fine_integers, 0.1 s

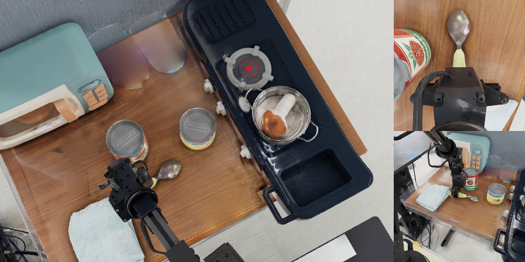R 316 63 14, -2 0 -100, -99 -16 2, 21. Camera 160 19 992, 21 -10 -97, -44 -90 0
31642,6282,1380,23765,-20316,-223,2076

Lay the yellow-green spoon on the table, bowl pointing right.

30705,4698,1982,22821,-21462,-70,0
